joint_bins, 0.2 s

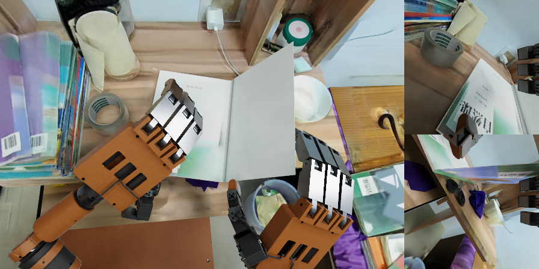R joints 86 -75 -139 -86 -117 95 134, 345 -336 98, 65 27 -71, -31 95 7, 114, tips -129 -32 146, -226 -162 111, -203 -195 108, -176 -221 95. L joints -91 -103 -49 68 -145 -31 12, 445 -120 54, 48 14 -86, 87 -13 47, 115, tips -130 43 141, -206 170 113, -183 202 110, -153 225 99. Camera 276 -167 601, 33 -11 -94, -8 -99 9

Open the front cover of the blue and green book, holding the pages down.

124 128 126 128 125 132 129 255 128 128 128 128 128 128 128 128 128 128 128 128 128 128 128 128 128 128 128 241 128 128 128 128 128 128 128 128 128 128 128 128
